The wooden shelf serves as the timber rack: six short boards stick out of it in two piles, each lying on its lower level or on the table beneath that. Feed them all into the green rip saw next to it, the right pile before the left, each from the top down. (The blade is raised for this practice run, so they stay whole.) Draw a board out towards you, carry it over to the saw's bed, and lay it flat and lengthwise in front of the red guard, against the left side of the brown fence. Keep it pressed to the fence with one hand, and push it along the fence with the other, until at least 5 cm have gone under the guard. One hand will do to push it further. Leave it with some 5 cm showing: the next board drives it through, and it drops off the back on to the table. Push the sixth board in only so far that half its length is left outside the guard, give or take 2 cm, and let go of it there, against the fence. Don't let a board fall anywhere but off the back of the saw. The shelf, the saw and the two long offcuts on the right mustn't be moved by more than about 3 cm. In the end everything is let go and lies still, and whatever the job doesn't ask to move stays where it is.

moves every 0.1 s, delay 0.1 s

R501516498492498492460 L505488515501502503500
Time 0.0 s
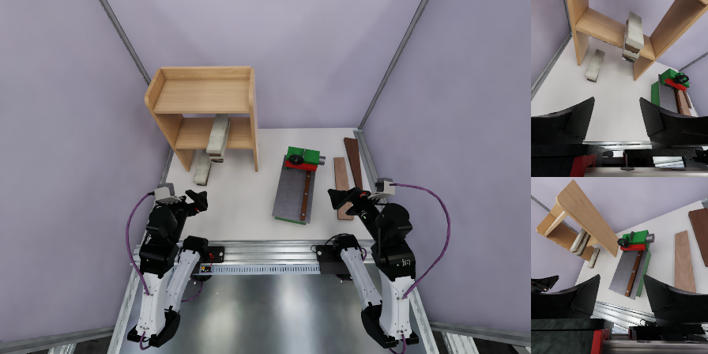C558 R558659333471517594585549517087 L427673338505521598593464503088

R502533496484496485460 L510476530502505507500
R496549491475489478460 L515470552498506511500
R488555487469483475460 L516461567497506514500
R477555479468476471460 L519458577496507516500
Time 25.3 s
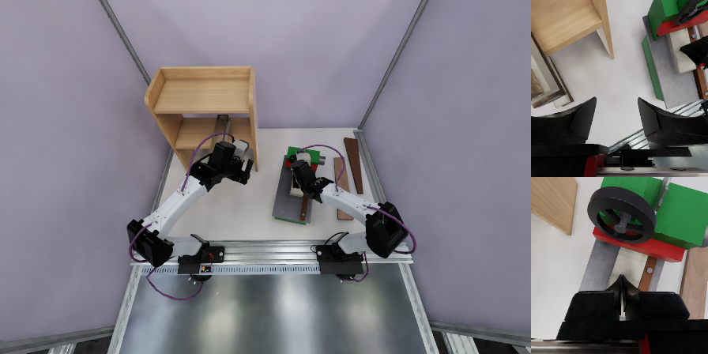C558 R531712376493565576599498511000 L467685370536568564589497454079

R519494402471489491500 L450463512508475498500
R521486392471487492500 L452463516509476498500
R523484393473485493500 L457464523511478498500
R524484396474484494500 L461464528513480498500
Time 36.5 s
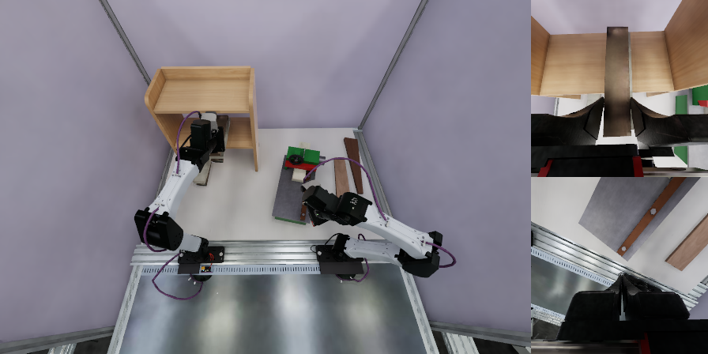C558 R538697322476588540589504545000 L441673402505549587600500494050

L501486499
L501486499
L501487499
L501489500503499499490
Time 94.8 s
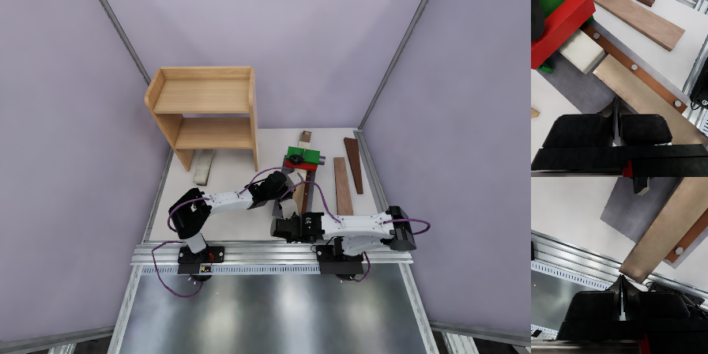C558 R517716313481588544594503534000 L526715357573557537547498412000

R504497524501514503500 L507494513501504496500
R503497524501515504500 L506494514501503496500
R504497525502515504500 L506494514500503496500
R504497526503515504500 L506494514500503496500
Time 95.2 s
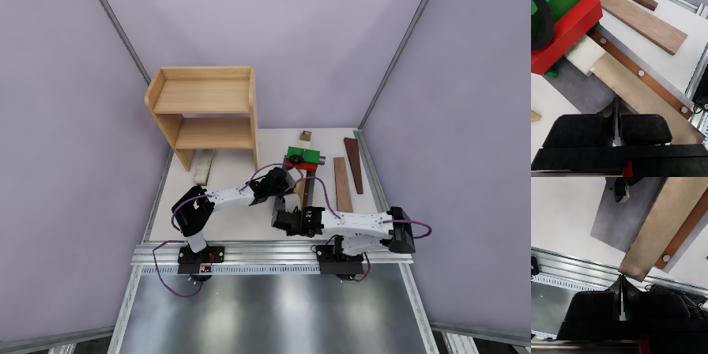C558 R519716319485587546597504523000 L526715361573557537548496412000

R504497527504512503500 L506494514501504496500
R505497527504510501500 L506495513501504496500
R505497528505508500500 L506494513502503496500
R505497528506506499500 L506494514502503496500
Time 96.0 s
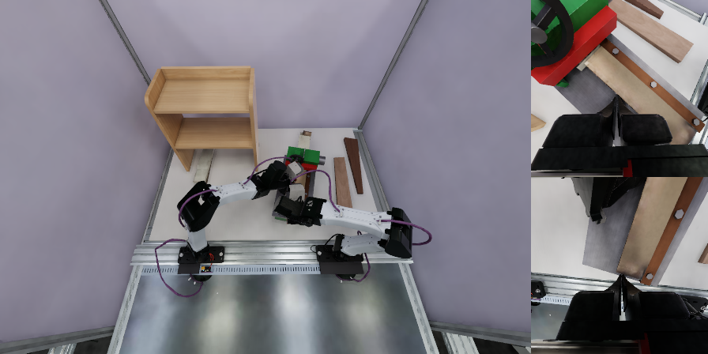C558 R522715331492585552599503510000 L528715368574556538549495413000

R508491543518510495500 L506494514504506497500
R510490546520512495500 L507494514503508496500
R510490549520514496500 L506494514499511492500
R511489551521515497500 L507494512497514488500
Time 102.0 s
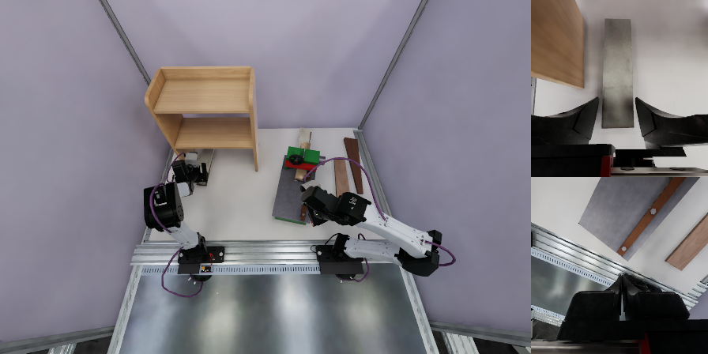C558 R538697322476588541589503545000 L408731400509553584599498490070

L500502500
L500502499499499499477
L500502499499499499477
L500502499499499499483
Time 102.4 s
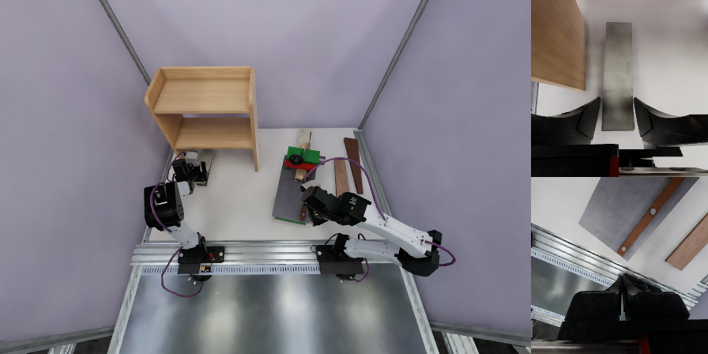C558 R538697322476588541589503545000 L407731401509553585600498491062

L500502499499500499488
L500502499499500499488
L500502499500500499488
L500492496
L500482493
L500482493
L500484493
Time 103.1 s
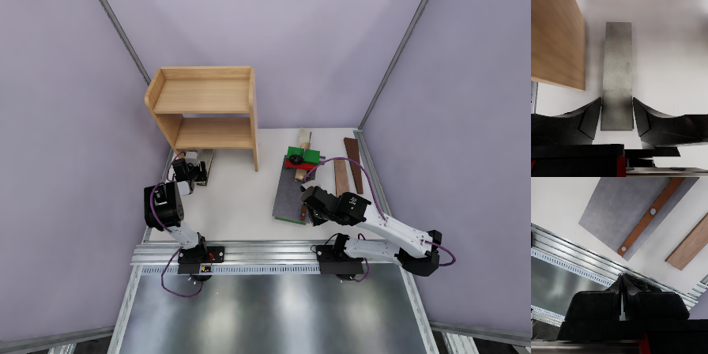C558 R538697322476588541589503545000 L408731400509554584600497491060

L499485497
L498487499
L498487500
L498487500
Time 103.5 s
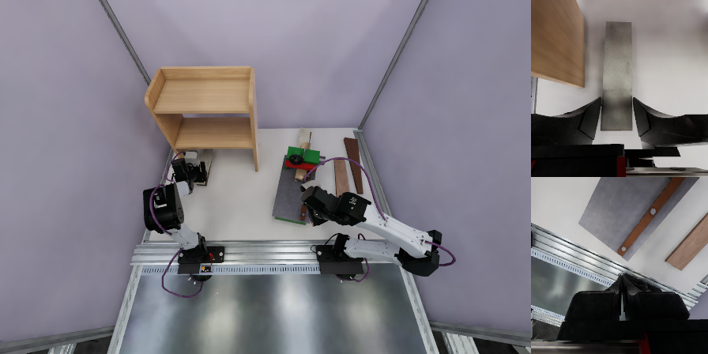C558 R538697322476588541589503545000 L408730399509555583600497491060

L498487500
L499488502503500501490
L499490503503501501490
L499494504503501501490
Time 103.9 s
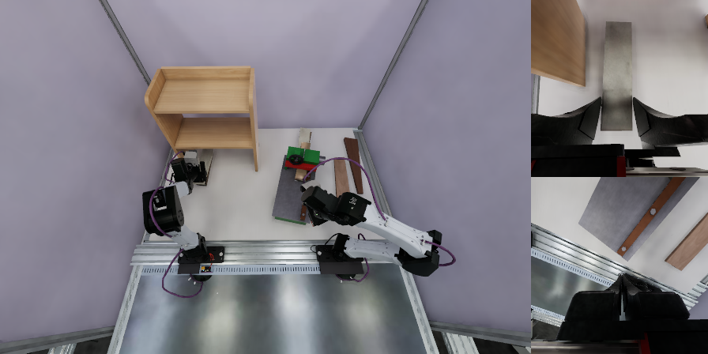C558 R538697322476588541589503545000 L408728398509555583600497491060

L499496504
L499497503
L499497503
L499497503
L499497503
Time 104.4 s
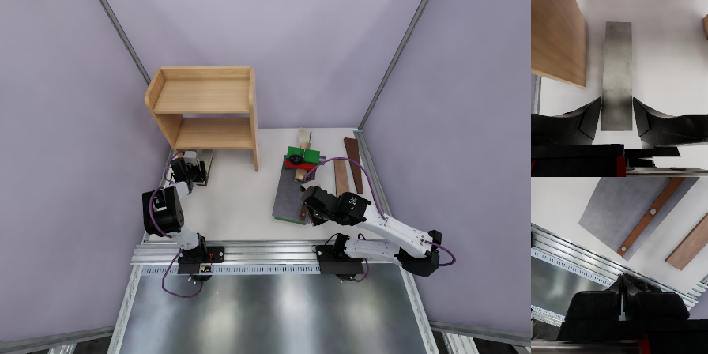C558 R538697322476588541589503545000 L408728398509554583600497491060

L499498503
L499498503
L499499502
hold
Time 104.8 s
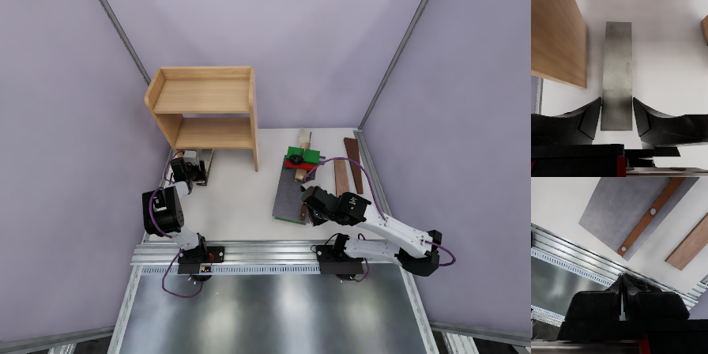C558 R538697322476588541589503545000 L408727399509553584600497491060

hold
L500502499
L500503499
L501503499
L500503499
L500503499
L510504485496498499490
L521505471493498498490
L535500454491498499490
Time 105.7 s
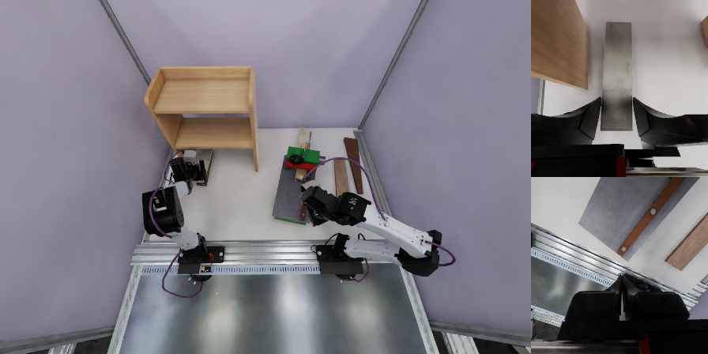C558 R538697322476588541589503545000 L408726399509552585600498491060

L548498440490499499490
L557497431490501499490
L557499427489501500490
L555504425488502500490
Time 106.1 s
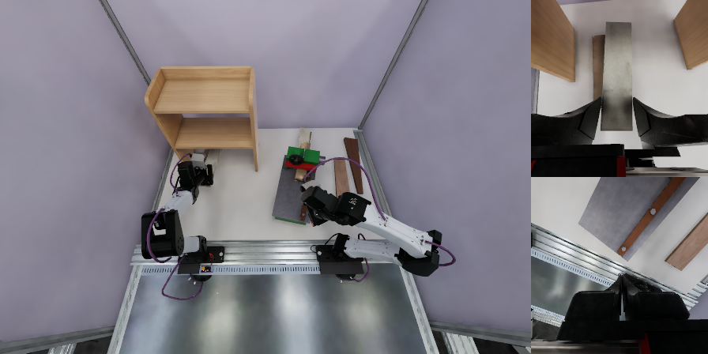C558 R538697322476588541589503545000 L423718387513551585599499486060

L553507425488502502490
L552502430490503502490
L552497436492504502490
L553498442493504503490
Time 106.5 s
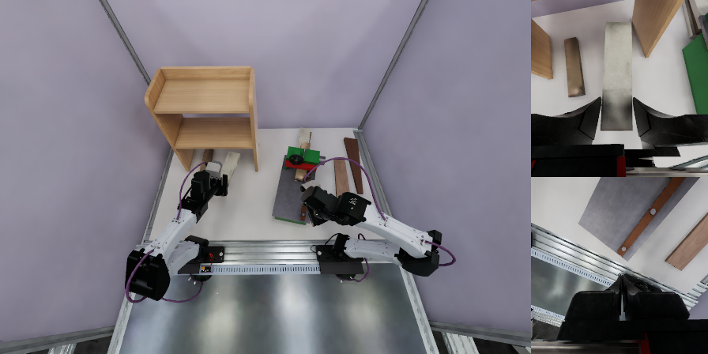C558 R538697322476588541589503545000 L446708369526549583596499472060

L553497448494504503490
L557491454497502502490
L558487459499500501490
L559491462500495501490
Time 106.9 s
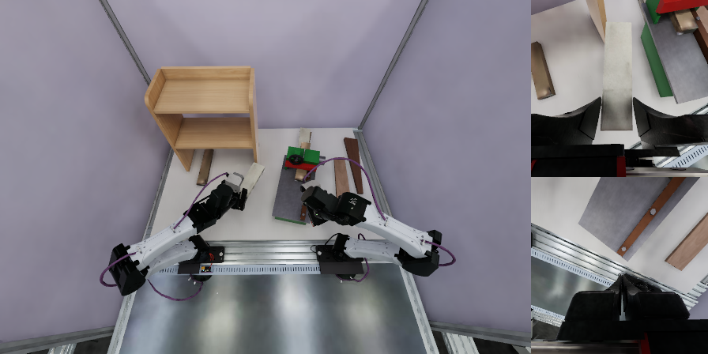C558 R538697322476588541589503545000 L471704351541550576589497454060

L559494465500492500490
L555503469501488500490
L551508473502485499490
L544517483502482498490
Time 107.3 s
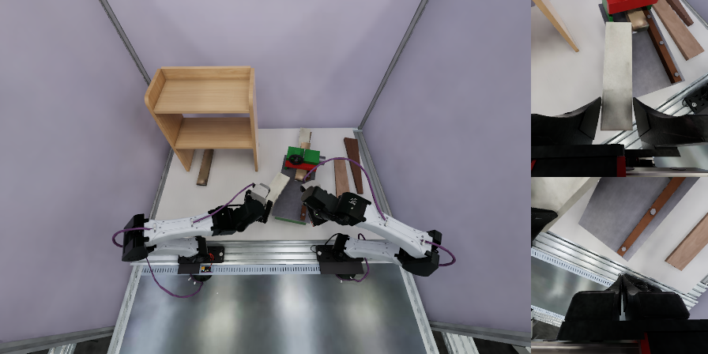C558 R538697322476588541589503545000 L495702337547552572585495448060

L540524491503481498490
L526524500503484500490
L517520505504488501490
L506508506504493502490
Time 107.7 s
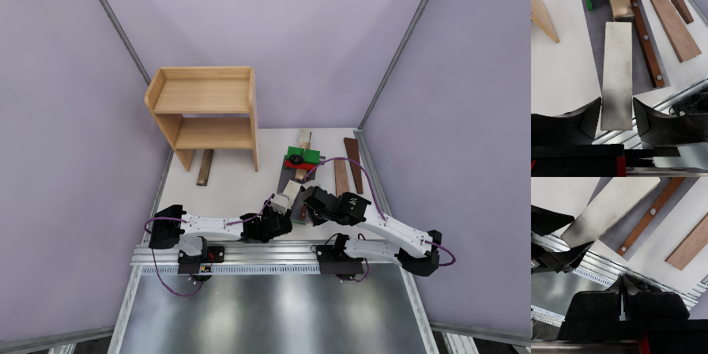C558 R538697322476588541589503545000 L511711332540554574589495456060

L500501506504496503490
R494500496501500504500 L498493504503502504518
R489499492502501509500 L497486503501506504518
R481501485501500512500 L497483507499517504516
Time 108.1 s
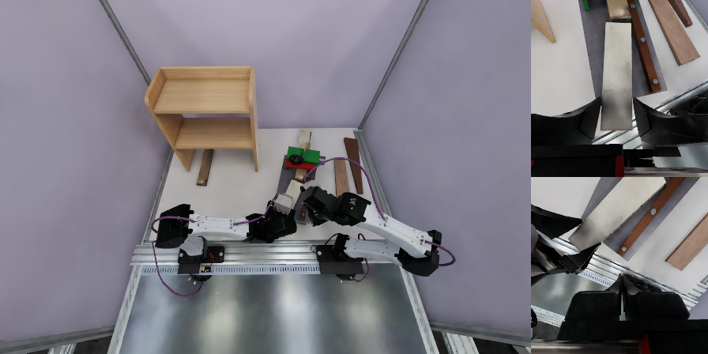C558 R537697321476588541589504545000 L514711332541553575589494456068

R476499480501499515500 L494482512497527505500
R469505478498501513500 L492487524498534505490
R465512477495503511500 L492500529500539508490
R460523478494507506500 L492522530503542511460
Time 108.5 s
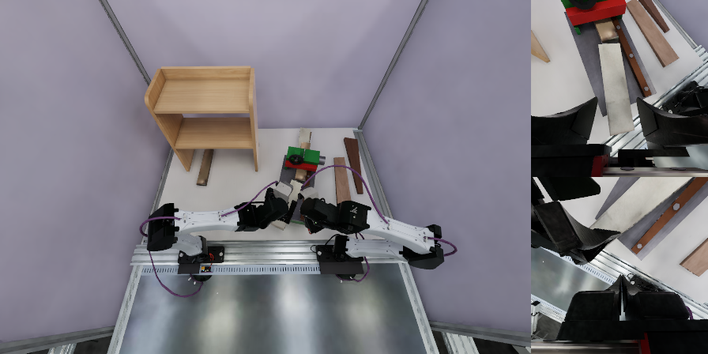C558 R531699315464585539586513549000 L515700340557552564579489439071

R457531479493510502500 L494536527505543512460
R458537485495512497500 L495542522506539510460
R460539490497514495500 L497544518506535509465
R472527499501512496500 L497541510502524509473
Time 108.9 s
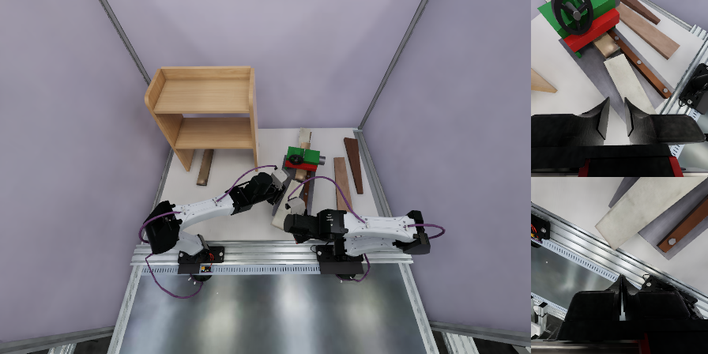C558 R520710308470589535589513545000 L513703354572551547557496418019

R483515504503509496500 L497535504499515508487
R492502506504506499500 L497528497497508507500
R496497505503504500500 L497522494497504506500
R497494503502503502500 L496517493497503505500
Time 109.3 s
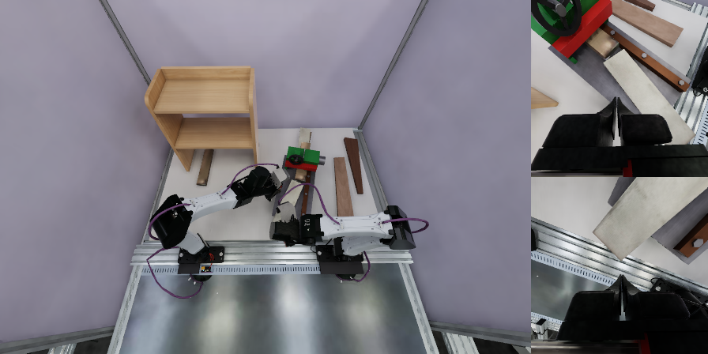C558 R516717308479590537592506538000 L513709358576553537544500410000

R497492502502502502500 L496516494497501505500
R497493502 L495516494497501505500
R497493502 L495516494496500505500
R497493501 L495516495496500505500
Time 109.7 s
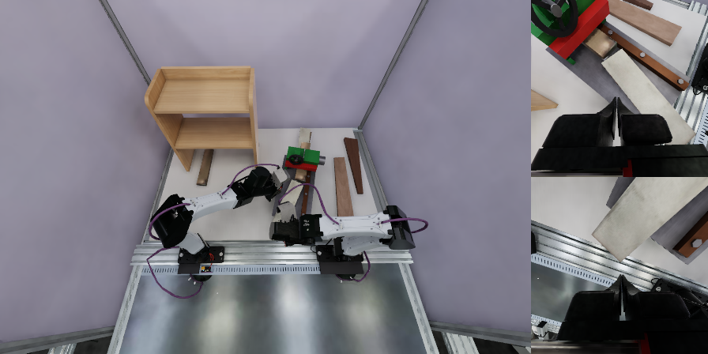C558 R515717308479590539593506536000 L513709358577553536543500410000

R497493500 L495515495496500504500
R499495500 L494513495497500504500
R501498500 L495509496498500503500
R504501500 L496507496498500502500
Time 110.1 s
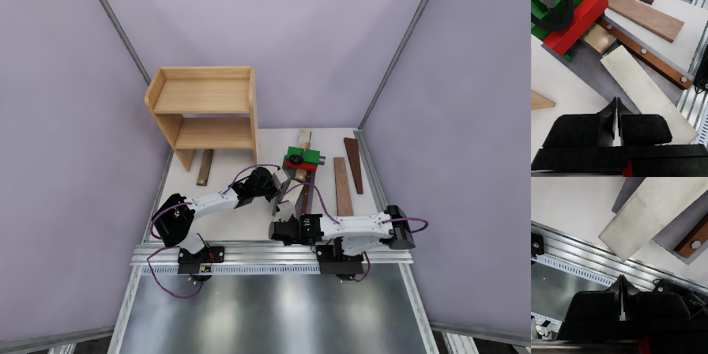C558 R514715308477589540593508536000 L513711358575555535543500410000

R503502500 L496506497
R502501500 L497505498
L498503498
hold
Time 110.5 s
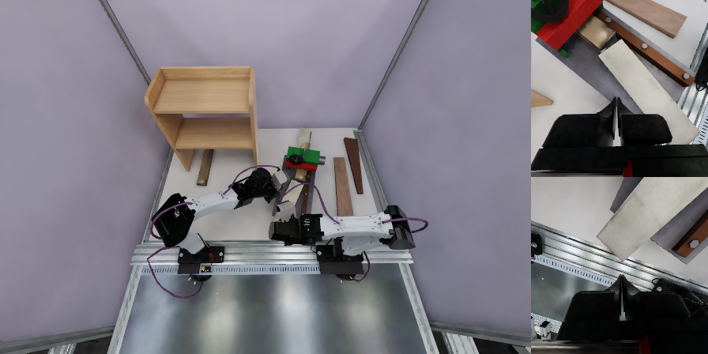C558 R514715308478589540593507536000 L512713357574557535543499410000

L500498500
L501498501
L501498501
L501498500
L501498500
L501498500
L500498501
L500498501
L501498501
L501498500
R501501500501498499500 L511500502
R501501501502495498500 L521501506501500500500
R501502501503493496500 L529501502
R501502501504491495500 L535497498
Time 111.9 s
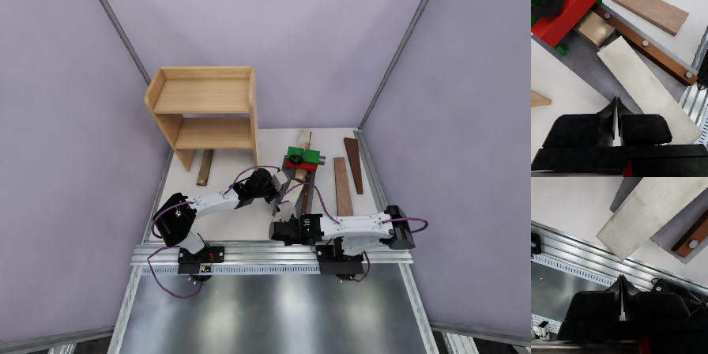C558 R515716308479589540593506537000 L513715357574558534542499409000

R500502500504491496500 L530495493501499498500
R500501500504491496500 L524495493
R499500500504493498500 L517494498500498497500
R499500500503495499500 L514494500
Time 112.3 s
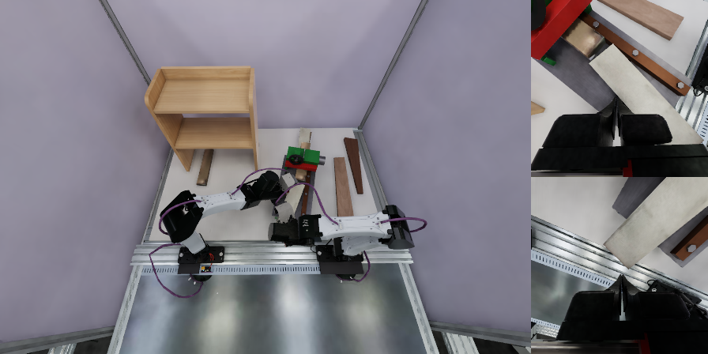C558 R515716308480589540590501543000 L519715355574558534542499409000

R499499500502497500500 L512494501
R499500500 L512494502
L512494502
L512495502
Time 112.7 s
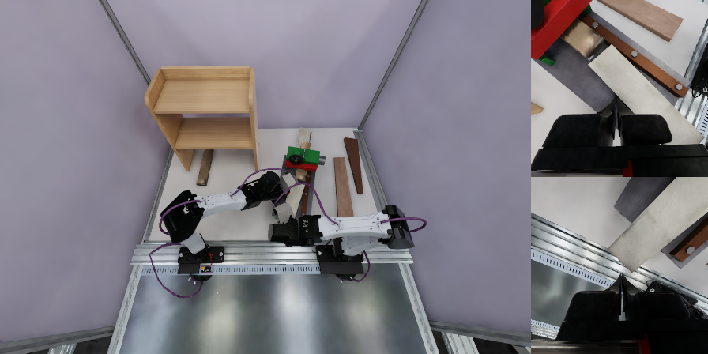C558 R515716308479589541589500546000 L520715354574558534542499409000

R499500506501500500500 L512494505
R500500511501501500500 L510494508
R501500515502502499500 L507494511502499499500
R502500517502503499500 L505494513
